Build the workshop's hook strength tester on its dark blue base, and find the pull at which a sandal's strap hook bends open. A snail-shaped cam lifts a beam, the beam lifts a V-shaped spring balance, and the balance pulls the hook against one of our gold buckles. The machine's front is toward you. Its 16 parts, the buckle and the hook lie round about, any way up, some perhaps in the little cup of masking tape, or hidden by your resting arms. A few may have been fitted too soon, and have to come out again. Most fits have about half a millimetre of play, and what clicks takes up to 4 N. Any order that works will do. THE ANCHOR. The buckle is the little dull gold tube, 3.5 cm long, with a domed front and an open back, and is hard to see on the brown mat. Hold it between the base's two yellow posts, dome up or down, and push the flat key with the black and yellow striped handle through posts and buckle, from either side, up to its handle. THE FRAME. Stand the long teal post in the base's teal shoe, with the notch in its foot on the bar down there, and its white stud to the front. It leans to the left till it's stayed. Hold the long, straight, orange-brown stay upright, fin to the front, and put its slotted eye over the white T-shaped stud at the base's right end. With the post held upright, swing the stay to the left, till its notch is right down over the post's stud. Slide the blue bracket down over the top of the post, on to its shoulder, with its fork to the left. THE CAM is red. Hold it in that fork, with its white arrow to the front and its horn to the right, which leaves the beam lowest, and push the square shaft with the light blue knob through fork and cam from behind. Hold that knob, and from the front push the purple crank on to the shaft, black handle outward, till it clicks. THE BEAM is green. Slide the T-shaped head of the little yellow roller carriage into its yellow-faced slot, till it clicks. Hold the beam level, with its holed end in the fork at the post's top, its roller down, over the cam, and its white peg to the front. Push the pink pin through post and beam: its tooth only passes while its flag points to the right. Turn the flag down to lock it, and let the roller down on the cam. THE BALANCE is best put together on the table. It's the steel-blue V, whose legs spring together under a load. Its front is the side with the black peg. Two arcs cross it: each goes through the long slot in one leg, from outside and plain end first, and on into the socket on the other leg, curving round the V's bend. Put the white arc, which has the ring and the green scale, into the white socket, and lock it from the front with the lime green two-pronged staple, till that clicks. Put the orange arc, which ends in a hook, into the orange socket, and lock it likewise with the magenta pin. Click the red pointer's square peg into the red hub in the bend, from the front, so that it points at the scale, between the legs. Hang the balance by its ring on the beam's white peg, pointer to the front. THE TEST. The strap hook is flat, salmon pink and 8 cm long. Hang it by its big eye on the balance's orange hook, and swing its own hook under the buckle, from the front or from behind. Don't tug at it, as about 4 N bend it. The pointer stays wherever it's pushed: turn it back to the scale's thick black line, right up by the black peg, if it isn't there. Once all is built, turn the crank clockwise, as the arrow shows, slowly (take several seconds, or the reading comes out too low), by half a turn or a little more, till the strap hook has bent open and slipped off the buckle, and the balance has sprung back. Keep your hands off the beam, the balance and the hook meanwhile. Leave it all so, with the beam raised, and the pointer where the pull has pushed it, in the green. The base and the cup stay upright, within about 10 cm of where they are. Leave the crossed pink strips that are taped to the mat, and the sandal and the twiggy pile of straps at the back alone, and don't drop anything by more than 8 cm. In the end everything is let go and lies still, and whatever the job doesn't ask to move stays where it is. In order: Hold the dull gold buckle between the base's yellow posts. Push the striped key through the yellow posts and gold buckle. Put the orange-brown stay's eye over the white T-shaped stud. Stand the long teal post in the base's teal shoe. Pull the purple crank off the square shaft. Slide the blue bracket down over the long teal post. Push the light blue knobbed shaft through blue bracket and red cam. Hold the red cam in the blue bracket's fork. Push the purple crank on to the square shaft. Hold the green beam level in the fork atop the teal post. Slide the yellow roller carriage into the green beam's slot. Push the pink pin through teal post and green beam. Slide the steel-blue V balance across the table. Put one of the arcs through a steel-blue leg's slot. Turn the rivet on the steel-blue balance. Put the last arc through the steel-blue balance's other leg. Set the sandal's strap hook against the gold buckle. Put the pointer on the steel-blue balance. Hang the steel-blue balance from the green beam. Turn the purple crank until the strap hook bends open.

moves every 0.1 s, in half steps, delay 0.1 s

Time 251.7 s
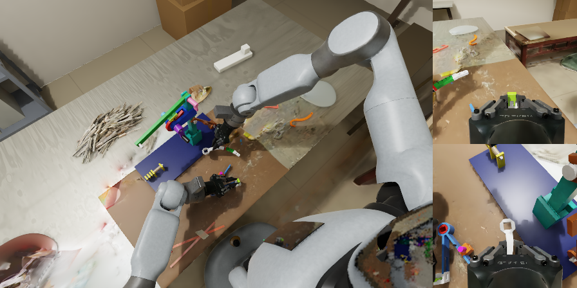C564 R495723353460590482476509597014e584588357 L526726320580550533538499408016e447669209

R455520452503472509490
R462518452503476507490
R465518458503480507490
R463518462505480508490e479532499
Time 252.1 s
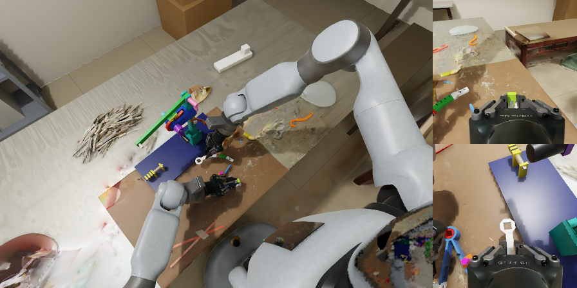C564 R488726344459588477460505591014e576591357 L526726320580550533538499408016e447669209

R467520462504480505490e484534499
R479512474501488503490
R485512483501492503490
R488516485501492503490
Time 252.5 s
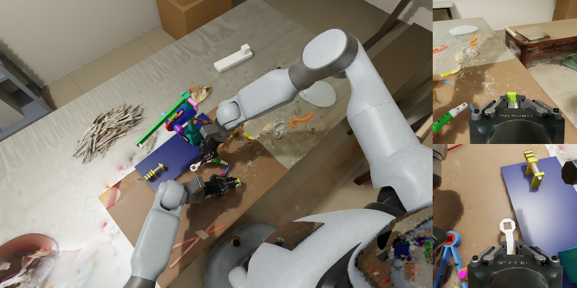C564 R482730339459588475450501586014e573596357 L526726320580550533538499408016e447669209

R491518485501494503490
R493514488
R496514495e504522500
R498512496e508524503
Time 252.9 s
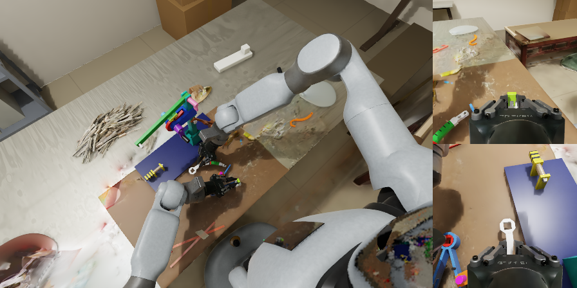C564 R481733337458587474447499585014e571599356 L526726320580550533538499408016e447669209

R499512497
R499510497
R501510498
R499510497
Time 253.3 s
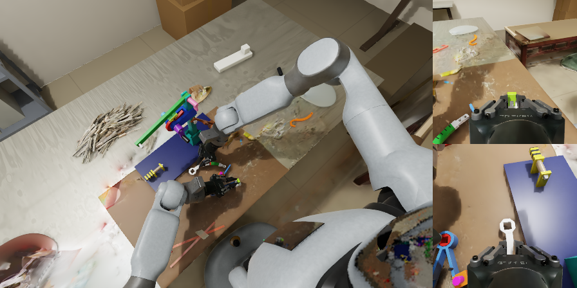C564 R481735337458587475447500585014e572602357 L526726320580550533538499408016e447669209

R499508497
R499504497e506512502
Re508510503
hold
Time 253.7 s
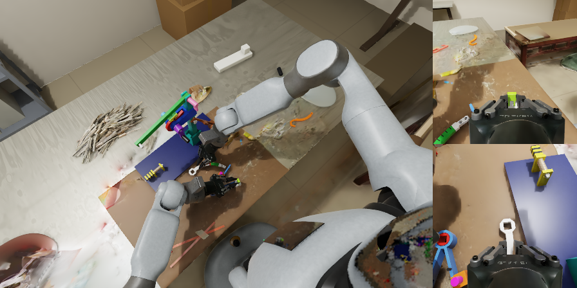C564 R480736337458587475447499585014e572604357 L526726320580550533538499408016e447669209

hold
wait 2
R504498500500502500490
R508498503501506498490 L500498500
R512498503501512498490
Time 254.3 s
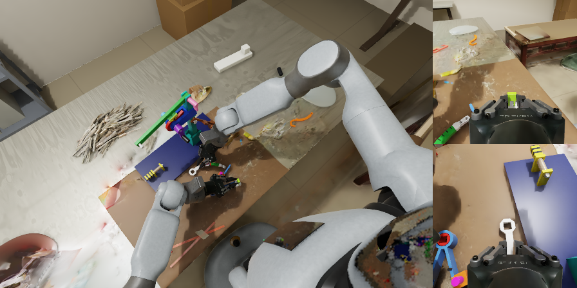C564 R481736337458587475448500585014e573604357 L526726320580550533538499408016e447669209

R512496503500514500490
R518496505499520502490
R522496507499526502490
R527498506500528500490
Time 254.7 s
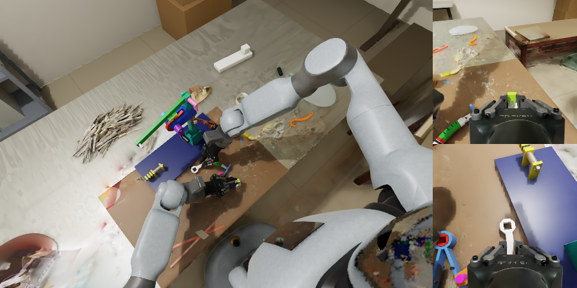C564 R484736339455588481460499591014e579604358 L526726320580550533538499408016e447669209

R528500504500528500490e558520506
R529500502497530501490e562524504
R528498504497532501490
R527498503497530501490
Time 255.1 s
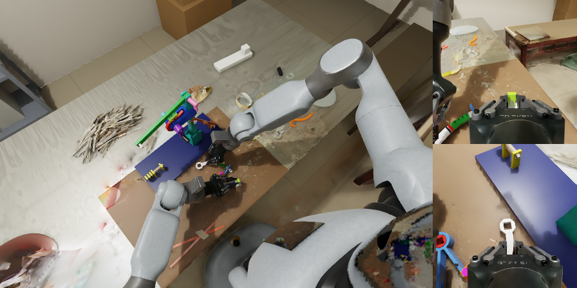C564 R490736343453588492481499598014e589607359 L526726320580550533538499408016e447669209

R528498501497530501490
R518500498500518500490
R515498495500516500490e530518498
R514498500499520502490e533520497
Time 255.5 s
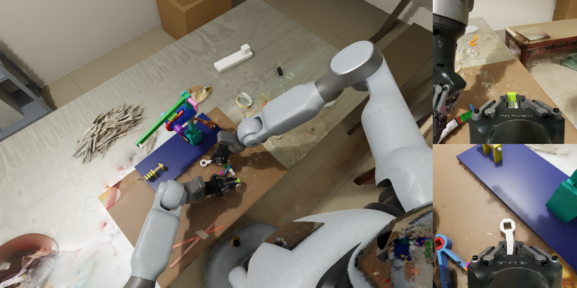C564 R494736344452588501499499600014e596609359 L526726320580550533538499408016e447669209

R520500499497520501490
R510498495497510501490
R506496494500508500490
R508498495500510500490
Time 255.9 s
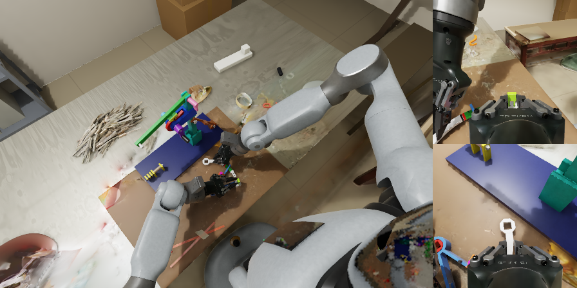C564 R497736345452588505510499600014e600611358 L526726320580550533538499408016e447669209

R510500492499510502490
R510500495499512502490
R510500495500512500490
R507498493500508500490
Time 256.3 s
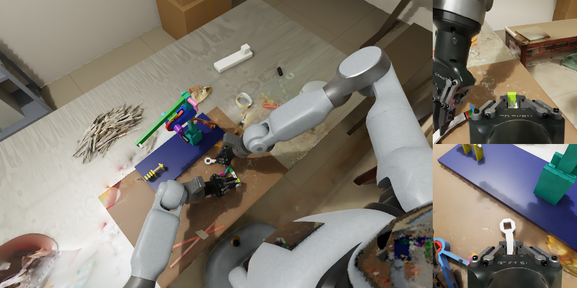C564 R499736345453588510518499598014e602613358 L526726320580550533538499408016e447669209

R502496494
R499498497
hold
hold
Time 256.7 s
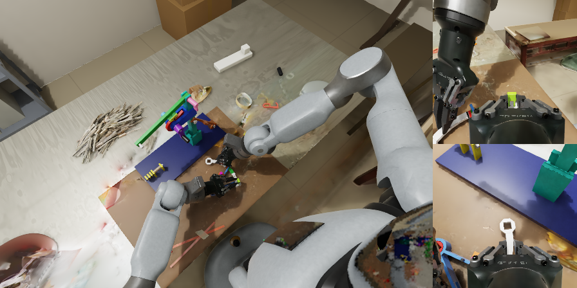C564 R500736344453588511520499598014e603613358 L526726320580550533538499408016e447669209

R502498497497502501490
R505498496496506502490
R504498493
R507500490
R505498489
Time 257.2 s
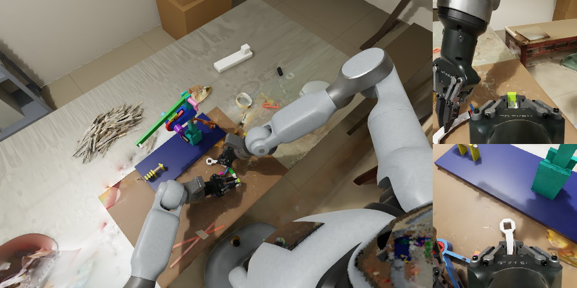C564 R501736344452587511523501597014e605614358 L526726320580550533538499408016e447669209

R505500489498502499490
R504500491
R502500494
R499500497
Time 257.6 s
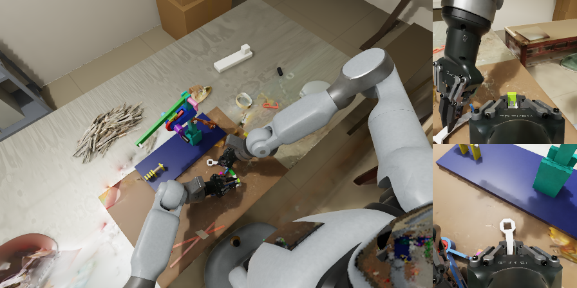C564 R502736342453588511524501597014e605614358 L526726320580550533538499408016e447669209

hold
R502500494
R505500489
R506500487
R506500487
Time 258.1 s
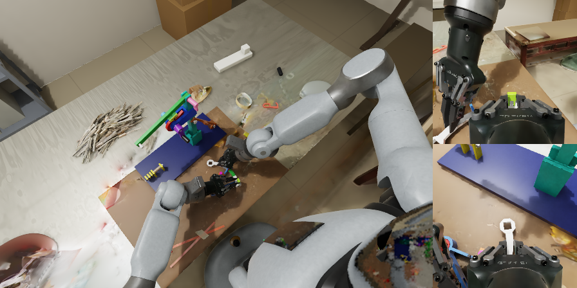C564 R502736341453588510524501597014e605614358 L526726320580550533538499408016e447669209

R506502487499500497490
R506502487
R504500491
R505500489
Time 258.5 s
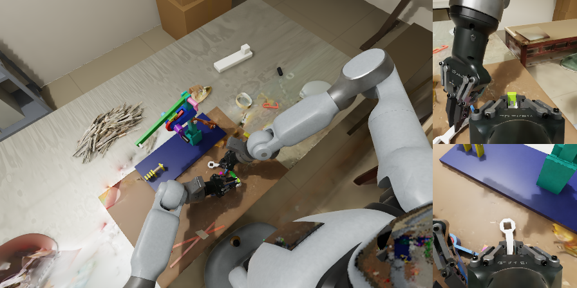C564 R503736339454588510524501597014e605614357 L526726320580550533538499408016e447669209

R506502487
R505502489
R503502495
R502502497
